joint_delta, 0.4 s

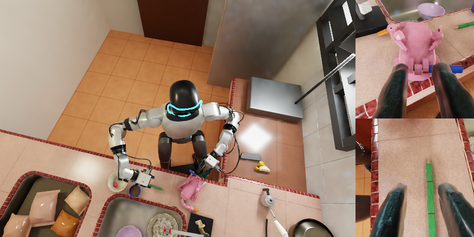R joints -20 -78 27 0 44 16 56, 263 -193 171, 28 63 -73, 90 -44 -3, 29. L joints 2 51 -14 -38 -42 31 -13, 254 74 181, 63 -65 -42, -72 -70 0, 24. Camera 371 -66 1127, -43 5 -90, 12 99 0

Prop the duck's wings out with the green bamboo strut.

R491541525583439446523501 L500500500500500500500501
